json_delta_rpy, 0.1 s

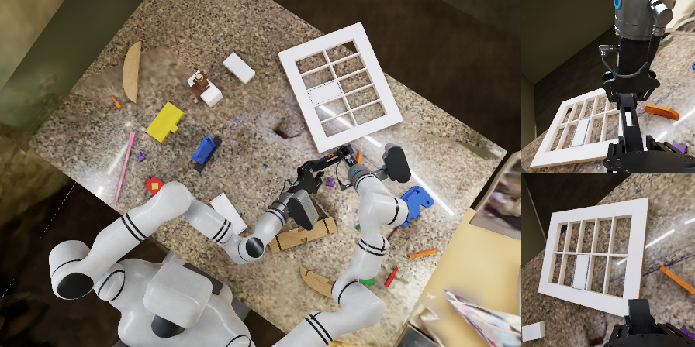R 558 -184 143, 40 30 -86, -44 -76 -47, 26. L 485 -139 139, 84 -20 -50, -46 -75 -48, 37. Camera 292 -54 1163, 10 5 -99, 48 -88 1

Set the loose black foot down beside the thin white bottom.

{"right": {"position": {"x": -7.7, "y": 5.0, "z": -6.4}, "rotation": {"roll": -1.9, "pitch": 1.0, "yaw": 1.9}, "grip": 0.00}, "left": {"position": {"x": -9.5, "y": 9.0, "z": 3.8}, "rotation": {"roll": 0.6, "pitch": 2.6, "yaw": -1.1}, "grip": 0.61}}
